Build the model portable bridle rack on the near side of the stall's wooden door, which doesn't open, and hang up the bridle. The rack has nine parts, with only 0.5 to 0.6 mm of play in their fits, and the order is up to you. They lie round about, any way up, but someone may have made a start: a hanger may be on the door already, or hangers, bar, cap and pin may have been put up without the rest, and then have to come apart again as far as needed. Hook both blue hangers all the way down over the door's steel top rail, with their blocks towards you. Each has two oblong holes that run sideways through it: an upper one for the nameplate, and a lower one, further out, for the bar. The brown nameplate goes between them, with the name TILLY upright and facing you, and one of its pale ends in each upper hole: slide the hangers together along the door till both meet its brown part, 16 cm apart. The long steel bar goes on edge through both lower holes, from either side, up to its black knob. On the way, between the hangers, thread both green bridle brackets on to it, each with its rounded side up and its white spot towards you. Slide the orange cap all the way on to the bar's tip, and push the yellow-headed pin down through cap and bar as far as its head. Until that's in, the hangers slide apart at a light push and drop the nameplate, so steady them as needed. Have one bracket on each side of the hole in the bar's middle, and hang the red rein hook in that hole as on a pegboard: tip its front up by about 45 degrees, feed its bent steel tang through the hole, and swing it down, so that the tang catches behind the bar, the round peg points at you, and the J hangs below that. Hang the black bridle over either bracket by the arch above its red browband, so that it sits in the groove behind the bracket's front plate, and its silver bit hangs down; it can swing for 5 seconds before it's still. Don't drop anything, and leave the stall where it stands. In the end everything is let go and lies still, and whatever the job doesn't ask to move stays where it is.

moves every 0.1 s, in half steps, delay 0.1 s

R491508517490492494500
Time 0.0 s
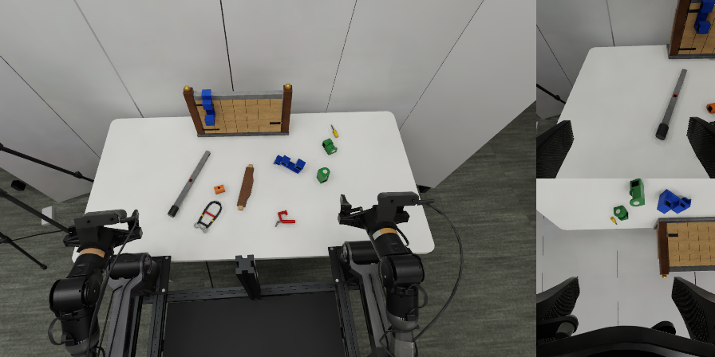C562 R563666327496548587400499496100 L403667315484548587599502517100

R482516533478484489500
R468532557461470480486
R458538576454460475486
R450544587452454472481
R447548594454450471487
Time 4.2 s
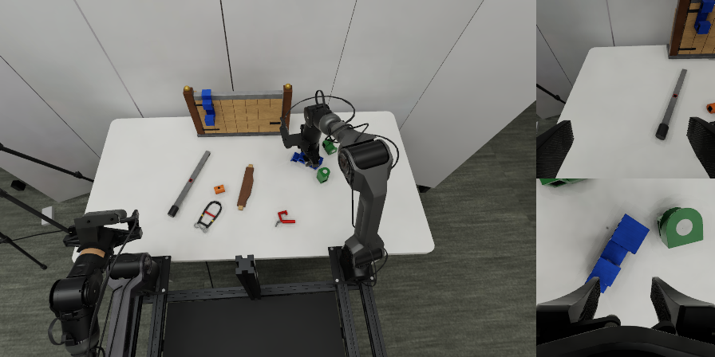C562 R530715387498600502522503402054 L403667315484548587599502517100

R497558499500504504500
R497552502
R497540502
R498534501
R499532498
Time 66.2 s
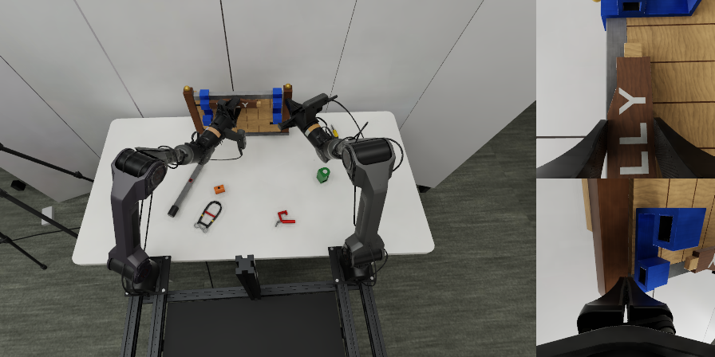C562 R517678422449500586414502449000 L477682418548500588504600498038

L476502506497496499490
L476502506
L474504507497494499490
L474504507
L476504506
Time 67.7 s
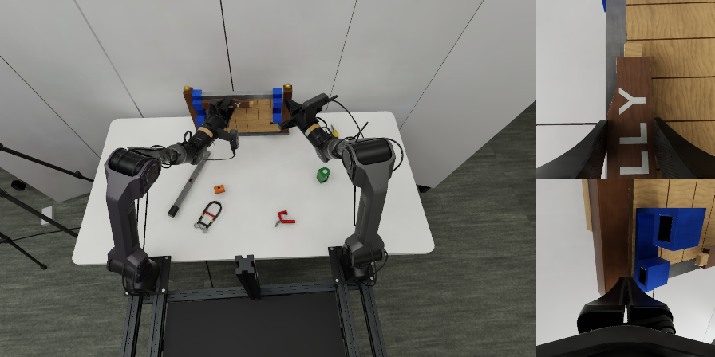C562 R516678422449500586414502449000 L471682418547500588504600498038

L468506513496492497490
L468506513496492497490
L468506513496492497490
L468506513496490497490
L470504512497490499490
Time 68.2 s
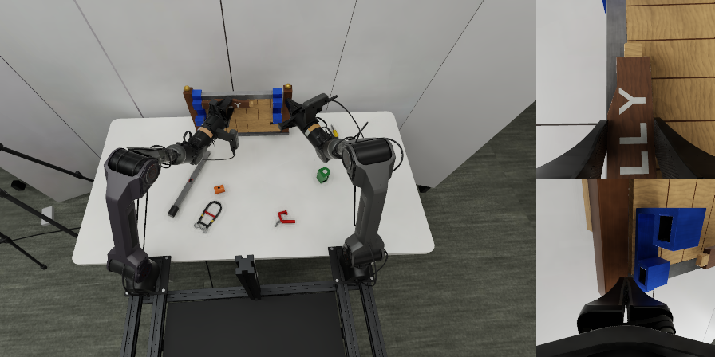C562 R516678422449500586414502449000 L471682418548500588504600498038

L470504512497492499490
L476504511497494499490
R500498500 L482504508
R498498501 L488502507499496498490
R498496501501502502500 L493502504500498500490
R498496501 L497502502500500500490
R499496503 L503500501
R502496503 L508500498500502500490
R497496504 L509500500
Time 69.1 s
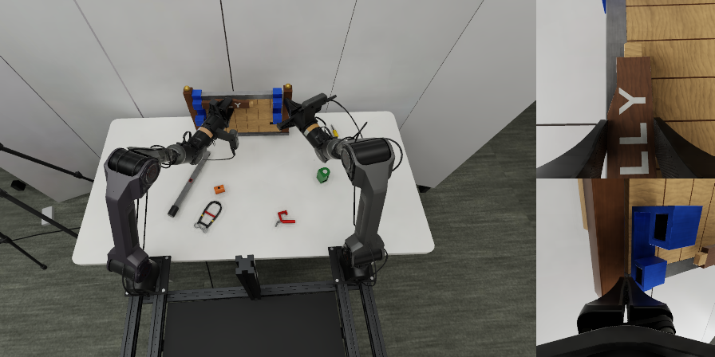C562 R515677422449499586414502449000 L471682418548500588504600498038

R492498502 L507500501
R489500501 L507500501
R489502501 L507500501
R489502501 L509500500
R490504503 L507500501
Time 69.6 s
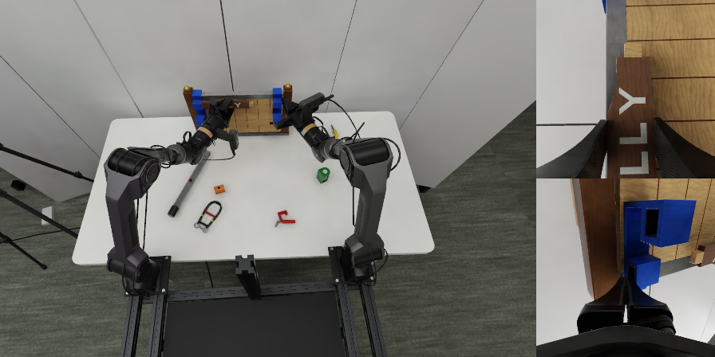C562 R513676422449498586414502449000 L471682418548500588504600498038

R485504502 L507500501
R482506501 L507500501
R481506499 L506500499
R479506500 L506500499
R478508498 L506502499
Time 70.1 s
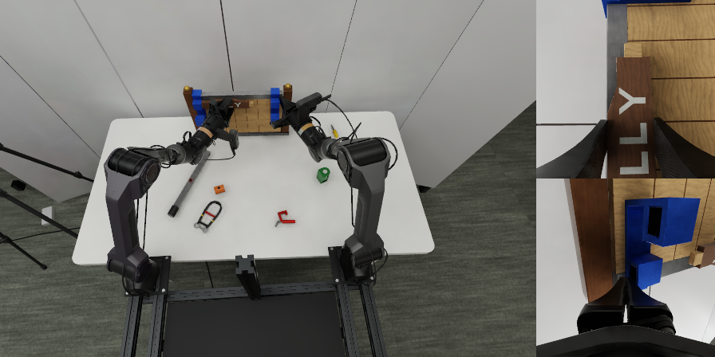C562 R511676422450498587413501450000 L471682418548500588505600498038

R478508498 L506502499
R478510498 L504500500
R477512497 L504500500
R479514496 L504502500
R477516497 L504502500
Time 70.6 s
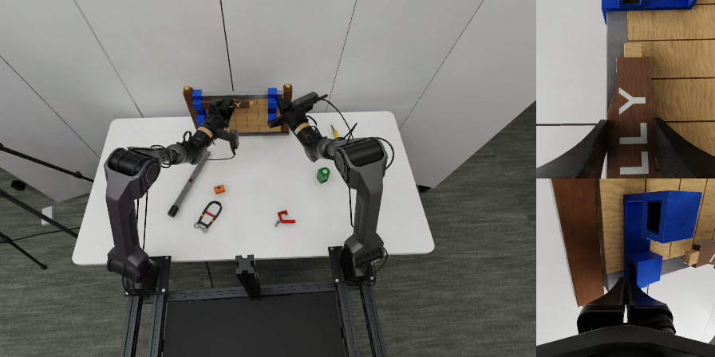C562 R508675422451497587413501451000 L471682418548500588504600497038

R475516496 L503500498
R475518496495498496500
R472520495495498496500
R472520495495496496500
R472520495495496496500
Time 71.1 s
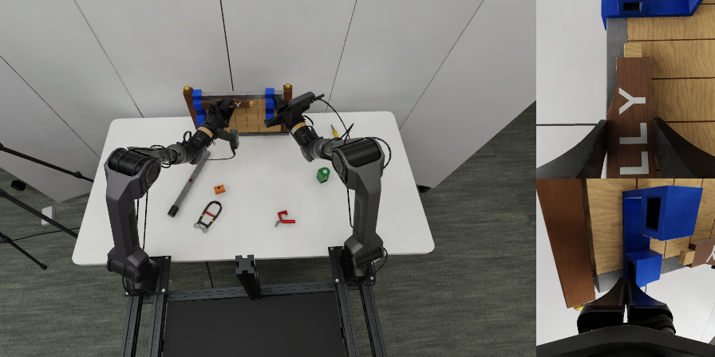C562 R506675422451496587413501451000 L471682418548500588504600498038

R471522493495496496500
R471522493495498496500
R471524493495498496500
R470524492494496494500
R468524493494496494500
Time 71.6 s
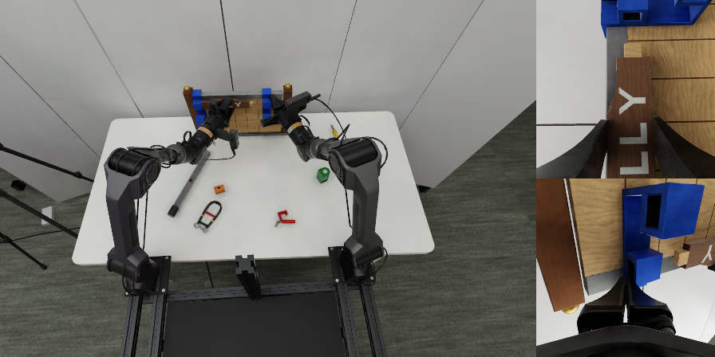C562 R503674422451496587413501451000 L471682418548500588504600498038

R470524492493496495500
R467524491493496495500
R467526491494496494500
R471526489494494494500
R469526490494494494500
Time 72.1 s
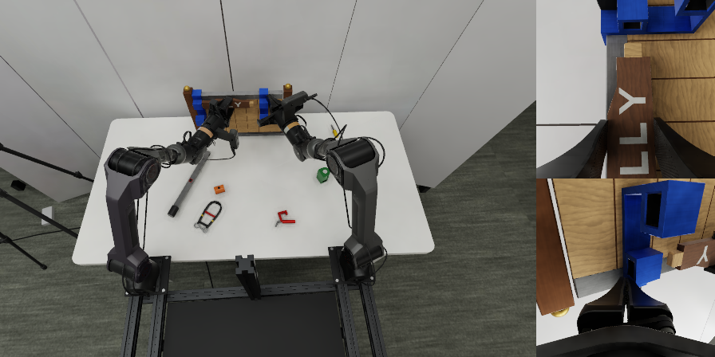C562 R500674422452496587412501452000 L471682418548500588504600498038

R466526489494494494500
R461526487494494494500
R461526487494494494500
R461526487494494494500
R460526486494492494500
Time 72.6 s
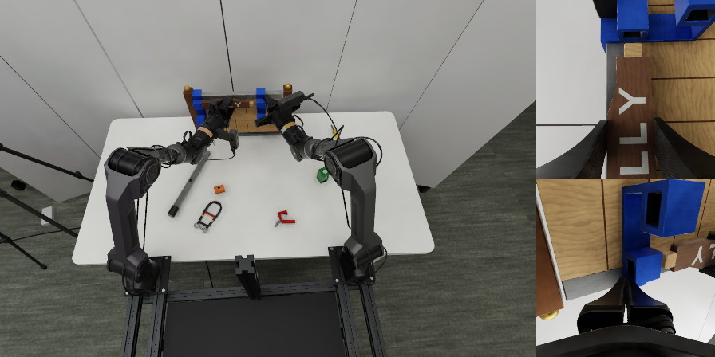C562 R498674422451496587413501451000 L471682418548500588504600498038

R460526486494492494500
R460526486494492494500
R460526486494492494500
R463528487494494494500
R469528485494494494500
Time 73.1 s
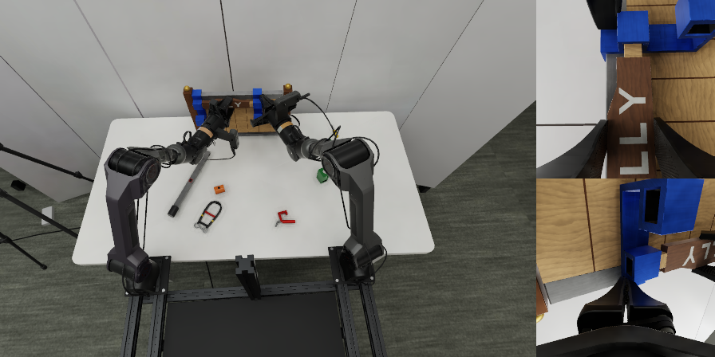C562 R494673422450495586414502450000 L471682418548500588504600498038

R481530490494496494500
R494530497493498495500
R497530499493500495500
R497530499493500495500
R496528497493500495500
R497528499493500495500
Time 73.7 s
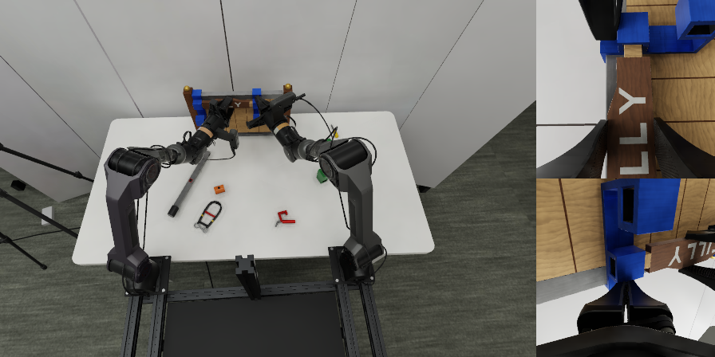C562 R491673420448495585415502448000 L471682418548500588504600498038

R497526499494500497500
R497524499494500497500
R497524499494500497500
R499520498
R501514497496500497500
R502508495497500499500
R503502494500500500500 L500500500
R503498494
R505492493501502502500
R507488492504502503500
R509482491505502504500
R509478492505502504500
R513474490505502504500
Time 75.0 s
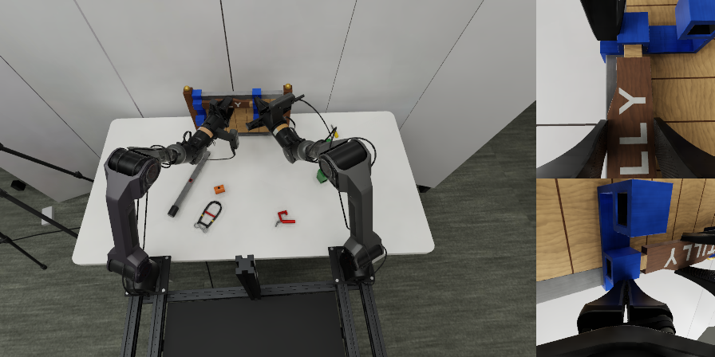C562 R490674419448496585415503448000 L471682418548500588504600498038

R516474487505504504500
R515472482506504506500 L502500499
R515466482507504505500 L502500499500502500490
R515462485508502507500
R517462490510502506500
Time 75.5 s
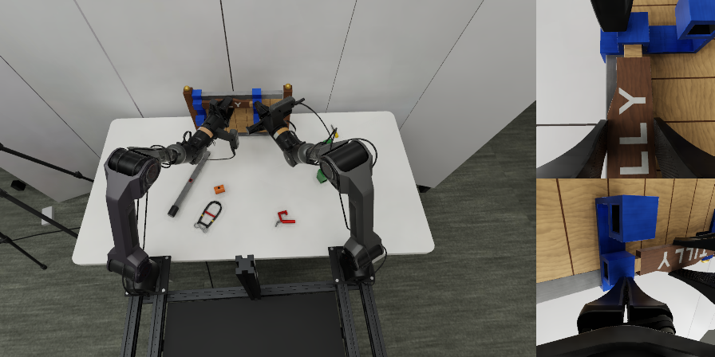C562 R491676416448499585415503448000 L471682418548500588504600498038

R521460493511502508500
R524458494511504508500
R526456493511504508500
R523452496512504509500
R525454500512504509500
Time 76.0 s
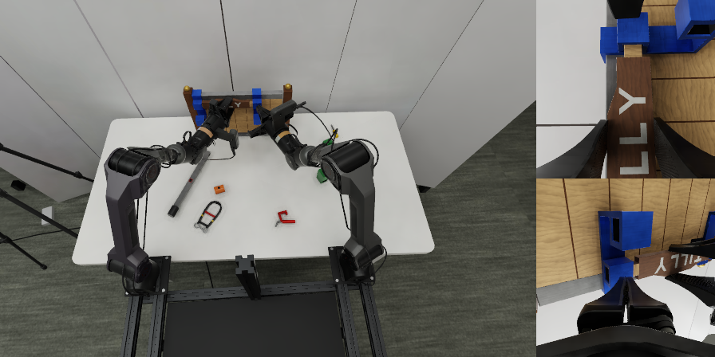C562 R492678414448501585415503448000 L471682418548500588504600498038

R527456503511502508500
R528458505511502508500
R527460503511502508500
R524462502511502508500
R524464502511502508500
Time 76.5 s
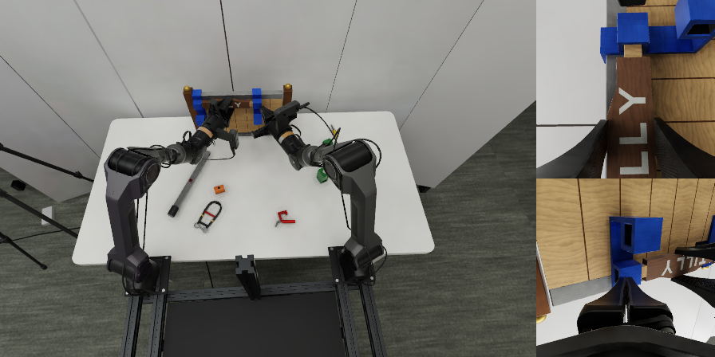C562 R495680415448503586414503448000 L471682418549500587504600498038

R525464504511502508500
R521462504511502508500
R519464505508502507500
R520466507508502507500
R521470509508502507500
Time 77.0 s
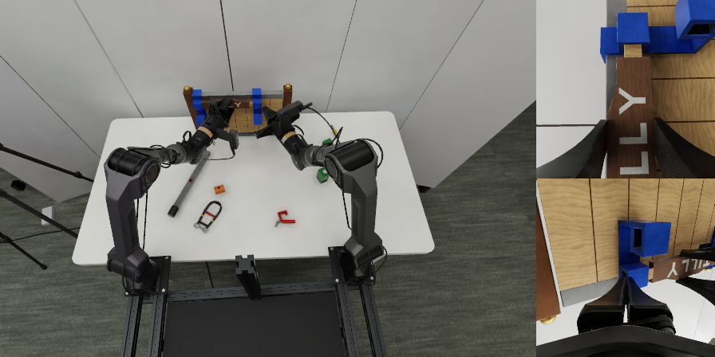C562 R498681415449503586414503449000 L471682418549500587504600498038

R522472511507502505500
R519474510507502505500
R512474514507502505500
R507472517507500505500
R505468520508500507500
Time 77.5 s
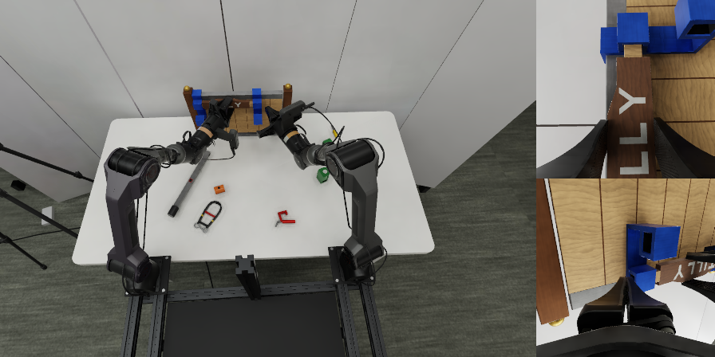C562 R499682417449504586414502449000 L471682418549500587504600498038

R505464520508502507500
R502464520510502506500
R499464519510502506500
R496464518510500506500
R493464513510500506500
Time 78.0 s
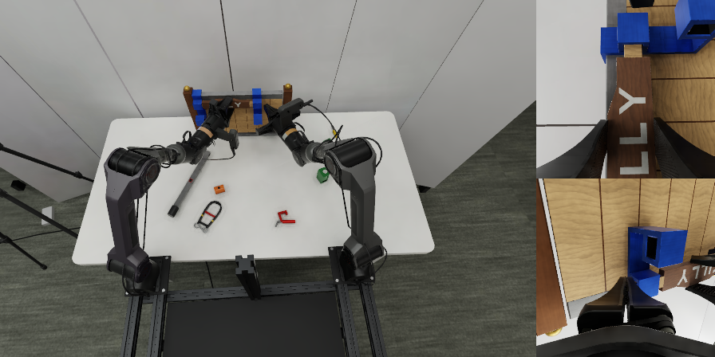C562 R498682420449504586414502449000 L471682418549500587504600497038

R491462508508500507500
R489462504508500507500
R488462502510500506500
R488462502510500506500
R485462502510500506500
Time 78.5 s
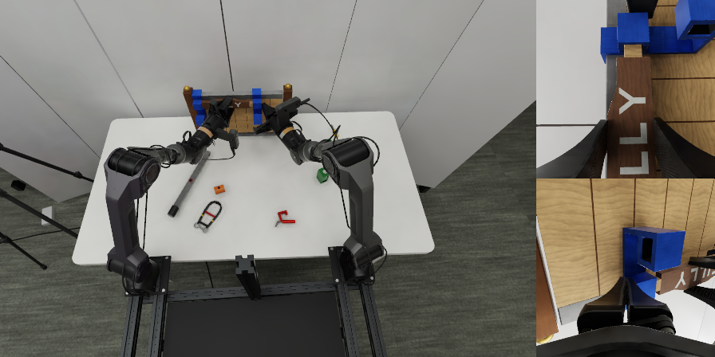C562 R496682420448504586414502448000 L471682418549500587504600497038

R481462499510500506500
R476462498509498504500
R470462496511496503500
R467460493511494503500
R465460490512494505500
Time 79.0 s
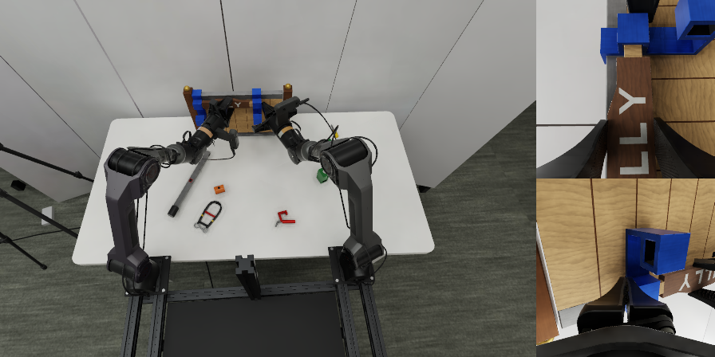C562 R496682422451505587413501450000 L471682418549500587505600497038

R464460488512494505500
R472462491512494505500
R479462491512496505500
R479462491512494505500
R482462492511494503500
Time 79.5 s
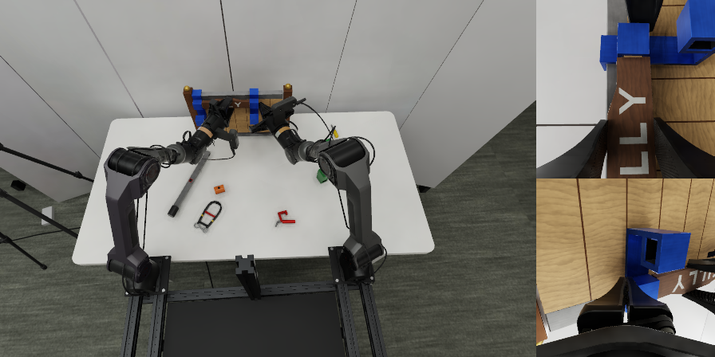C562 R493682421450504587413502450000 L471682418549500587505600497038

R482462492511494503500
R482462492512494505500
R482462492511496503500
R483464494509496504500
R484466493509496504500
R484468493509496504500
R484468493509496504500
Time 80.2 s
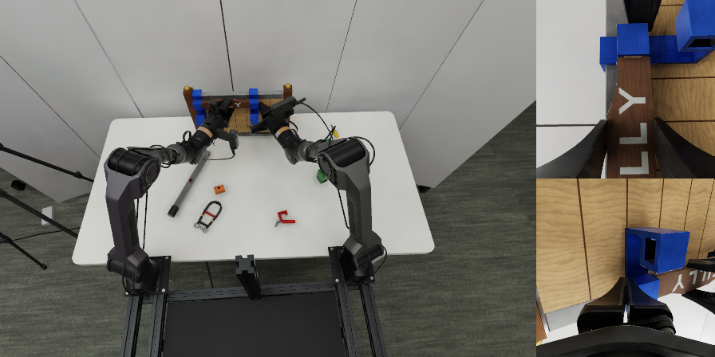C562 R493682421450504587413502450000 L471682418549500587504600498038

R508482489504500503500 L500500500500500500514
R531498485499506503500 L500500500500500500513
R546508472494506497500 L492502486500500500510
R567526467488510491500 L484502472
R585554480471514477514 L469504449492500493500
R602578493456520467513 L458504434486502487500
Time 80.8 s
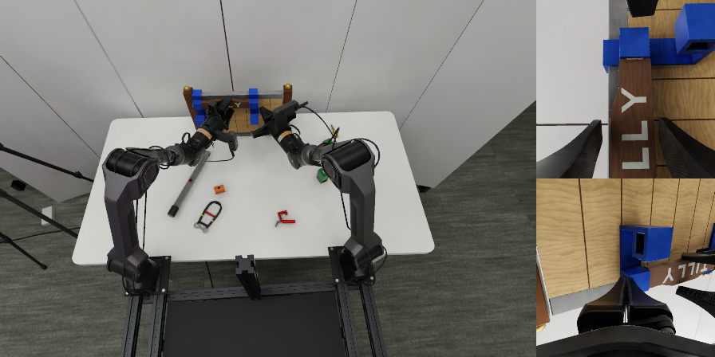C562 R495682415449507586414504449002 L470682415549500587505600498049

R617598501443524459529 L449504421469502469500
R626610496436524456521 L444502417455502456500
R629610481432522456530 L441502411444502444500
R631604468430522457521 L440506410439500440500
R629588453430520461516 L441512407437496437500
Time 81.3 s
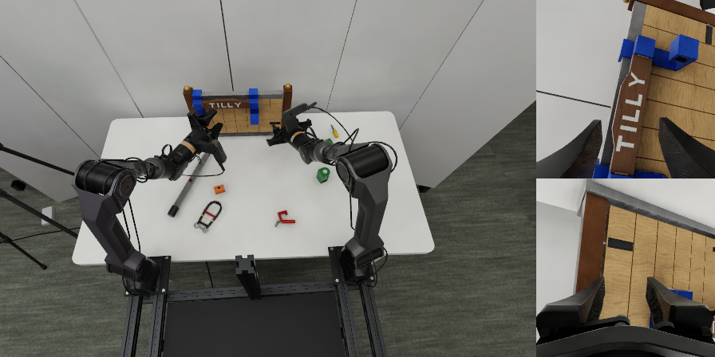C562 R510697413463546581412511453044 L462678400551505586526594479049

R629578439429518464507 L442514404437494437500
R631570422425520469500 L444516403437490437500
R628564410423518472500 L444516403438488438500
R621554393423518477500 L446518404442484436500
R615546383423516481500 L448520403444480437500
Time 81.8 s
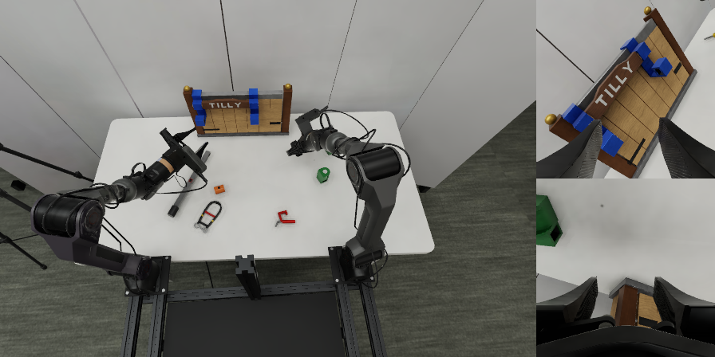C562 R533714401489588547413514452060 L449675379553516583566554448049

R601534382429514484500 L450522407447478438500
R587526385437514489500 L451522408450476439500
R565516404450514493500 L460524424458478450500
R548510423463514495500 L469524440466480459500
R532506447477512499500 L480522465477486476500
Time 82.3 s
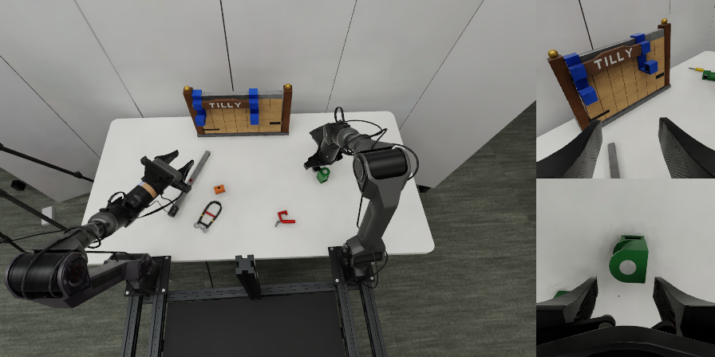C562 R548720383502600509413506452060 L439675362549520585586505449049

R522506465485512502500 L486518483487490489500
R519506473489510501500 L490516494492494498500
R519506476490510503500 L490516499494496501500
R517506477490510503500 L490516499493496499500
R517506477490510503500 L490516499494496501500
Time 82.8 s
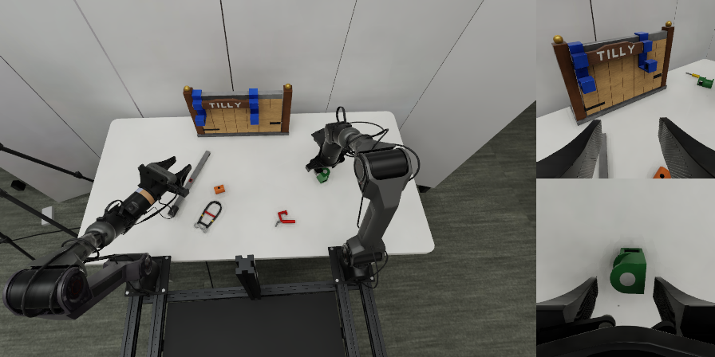C562 R550720380502600505412505452060 L437676359547521586588496452049

R512504480492508502500 L495514498496496500500
R505502488494506501500 L497510499
R502500495 L497506499
L500502500
hold
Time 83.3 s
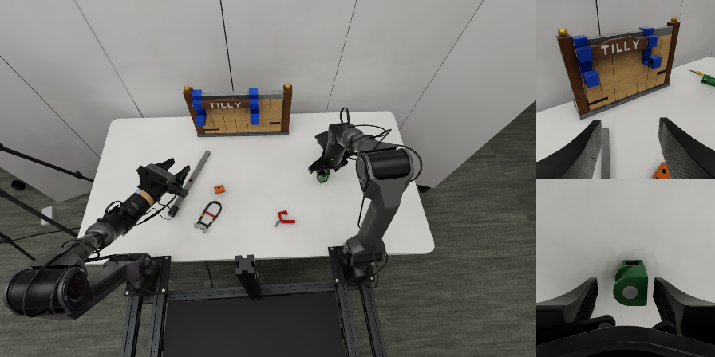C562 R552720377502600501411502455060 L436677359545522586589495455049

hold
hold
R499514503
R498528501
R498546501
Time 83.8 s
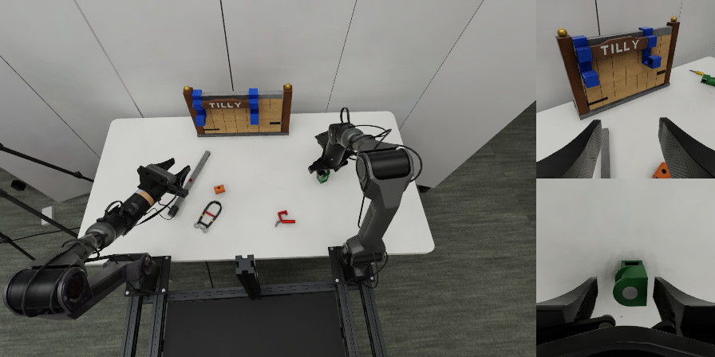C562 R552721377502600501411502455060 L436677359545522586589495455049

R499562503
R497556504
R497546504
R497528504
R497516504
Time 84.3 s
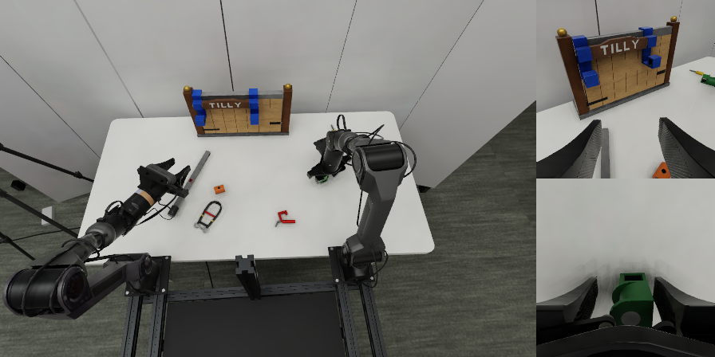C562 R552730377502600500411502455060 L436677359545522586589495454049

R499510503503498501488
R498510501503498501488
R498508501503498501494
R499508503
R499506503
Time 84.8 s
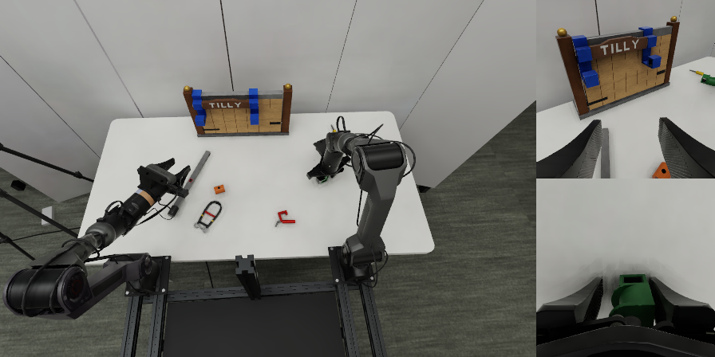C562 R552731377502600501410502456048 L436677359545522586589495454049

R500504500
R500502500500500500460
R499502498498500501460
R500502500500500500466
R500500500500500500466
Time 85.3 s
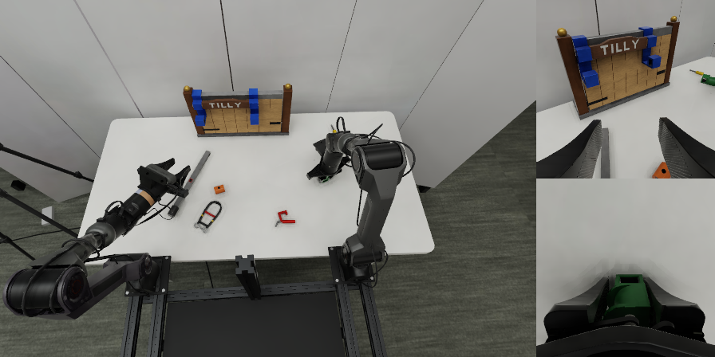C562 R552731377502600501411502455035 L436678359545522586589495454049

R500500500500500500466
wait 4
R498486501
R498472501
R481460495498488501490
R465450490498476501490
R434460480496452500490
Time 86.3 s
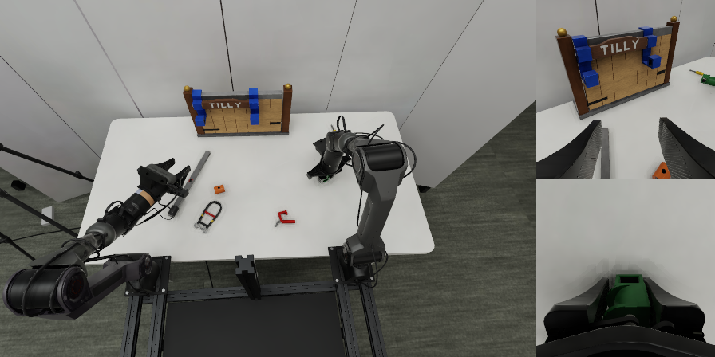C562 R551729377501600501412502453035 L436678359545522586589495454049

R413472471493436499490
R399482463493424499490
R397486459493420499490
R396488457496418500490
R397490455496418500490
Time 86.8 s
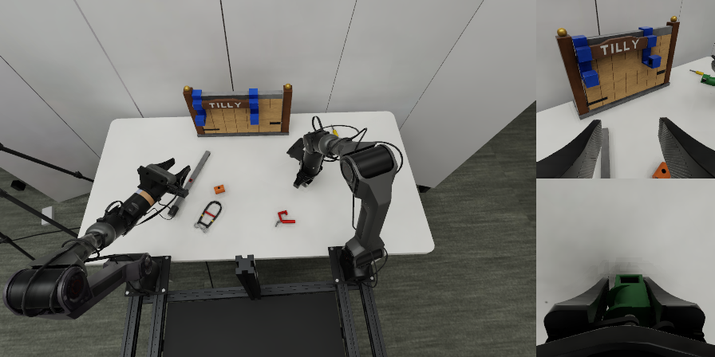C562 R531726370502600498443499418035 L436678359545522586589495454049

R396492453496418500490
R397492450497418502490
R397490450497418502490
R398490449499420503490
R399490446499420503490
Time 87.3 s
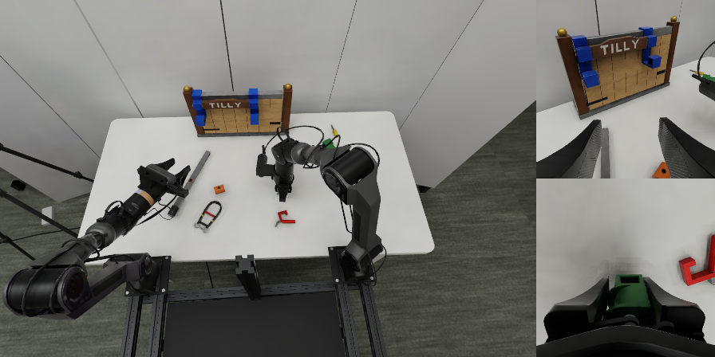C562 R508725360502600497499497400035 L436678359545522586589495454049

R399492446502418503490
R400492444502418503490
R399494442505418504490
R408500446505424504490
R416508448506430503490
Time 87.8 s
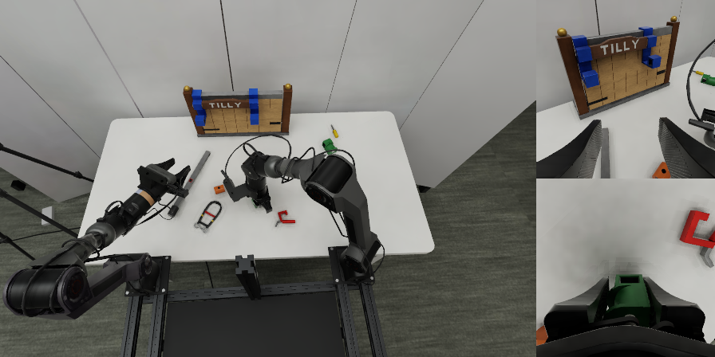C562 R486726347499600500554500416035 L436678359545522586589495454049

R444518465505452502490
R464526481504470503490
R481522495504484503490
R489514504504492503490
R491504505
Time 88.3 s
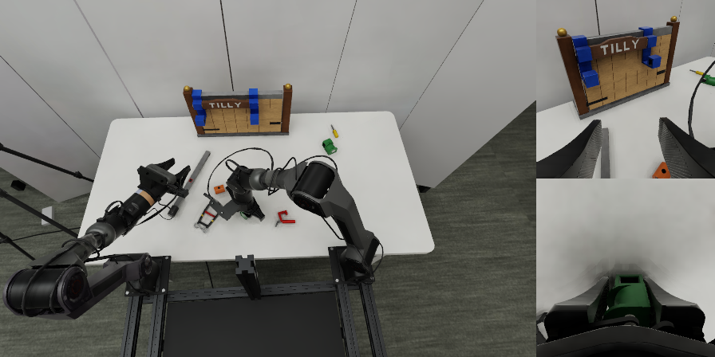C562 R478731339499600500574501433035 L436678359545522586589495454049

R493500504
R494500506
R494500506
R493500504
R493500504
R495500503
R495500503
R497500502
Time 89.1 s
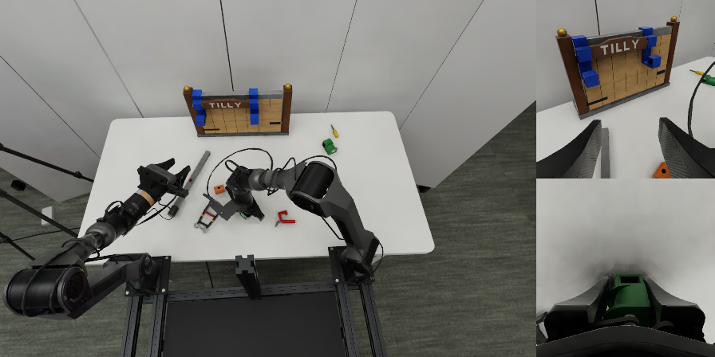C562 R477731339498600501575502434035 L436678359545522586589495455049

hold
hold
hold
R502500499500500500517
R502500499500500500517
R502500499500500500514
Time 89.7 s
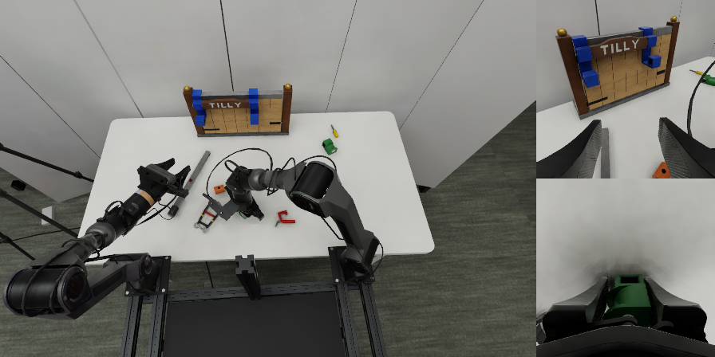C562 R477731340498600501575502434044 L436678359545522586589495455049

R503496498
R503496498
R503496498
R503496498
R502480499
R498464501
R505448509500504500500
R513438516502506499500
R531452531504514500500
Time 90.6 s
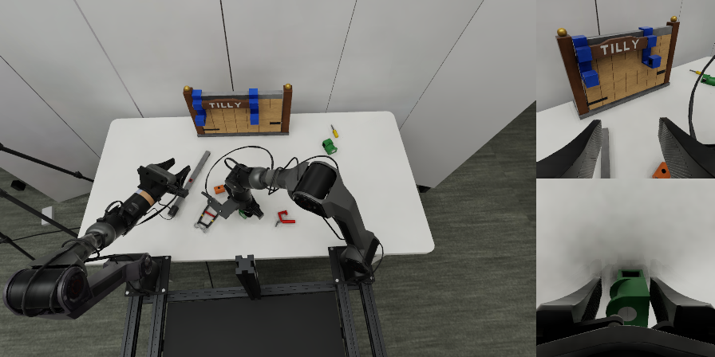C562 R477727340498600501575503434051 L436678359545522586589495455049

R549470546507520501500
R573488569513532502500
R591500584518540504500
R601502602525552511500
R606502612530560517500
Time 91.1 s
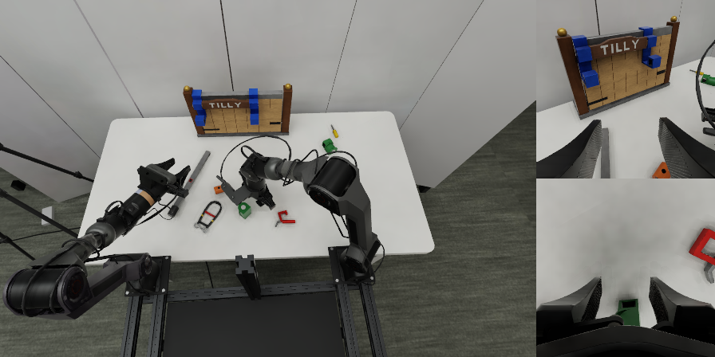C562 R490723351499600509563508423051 L436678359545522586589495455049

R609500613533564527500
R610496610536566532500
R609492604536566540506
R605488597536566544506
R603486589534564548506
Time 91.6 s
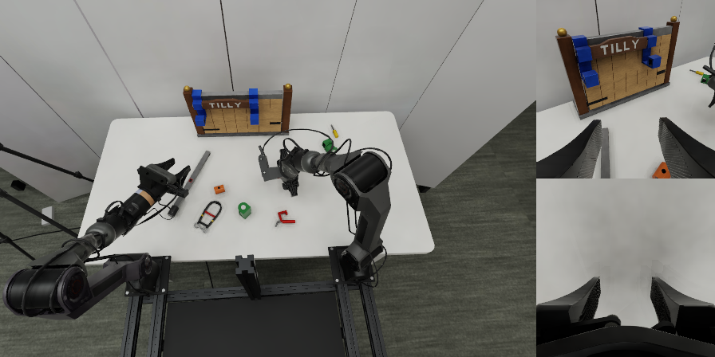C562 R514723373491594533520534408055 L436678359545522586589495455049

R600482581534564552500
R603482569529562557500
R603482561526560559500
R599480550522556563500
R597480542520552564500
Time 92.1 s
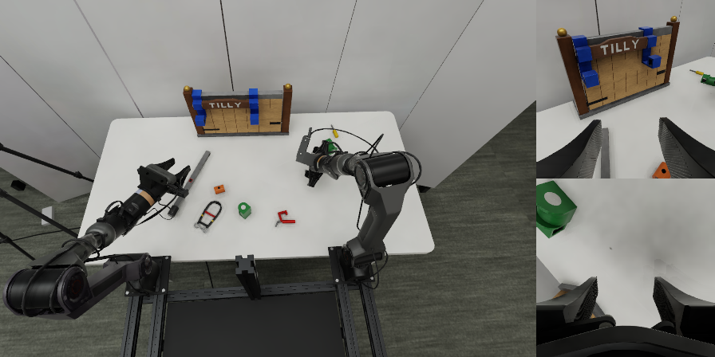C562 R538721388481580557465549420060 L436678359545522586589495455049

R596488533516550569500
R596496529512548571500
R585504533511542574500
R574510539510538575500
R550512541509528566500
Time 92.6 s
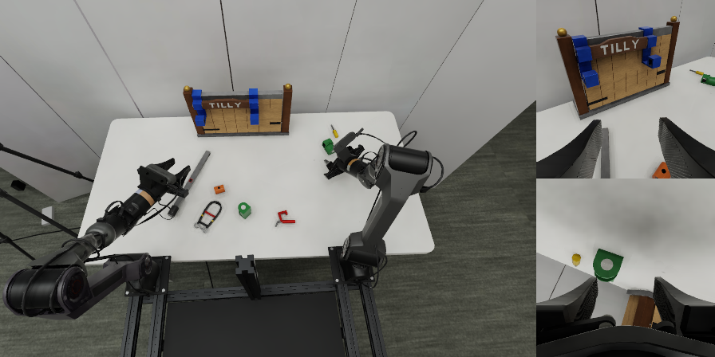C562 R560720395471563572421527445060 L436678359545522586589495455049

R534508541509518557500
R516502528508510535500
R507496517505504518500
R503494510504502507500
R504492507503502505500
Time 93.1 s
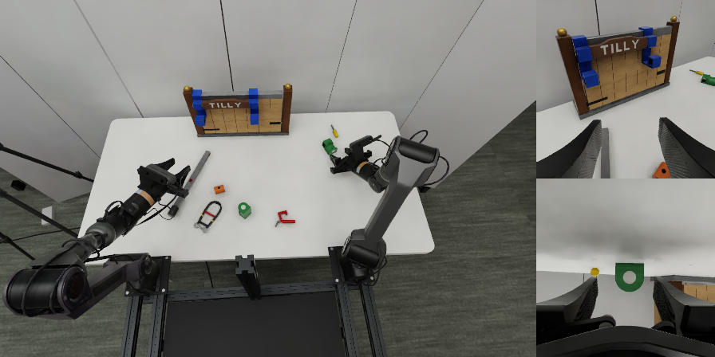C562 R566723400463552577411505455060 L436678359545522586589495455049

R504494507503502505500
R504494507
R503494505
R502496503
hold
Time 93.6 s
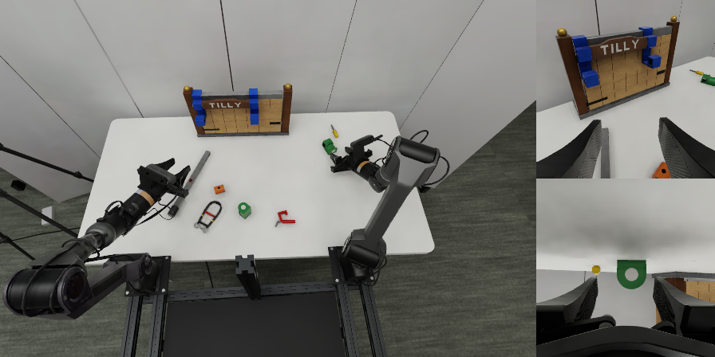C562 R567723401463550578411503455060 L436678359545522586589495455049

hold
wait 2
R497504506
R492506514
R488512523
R482516529
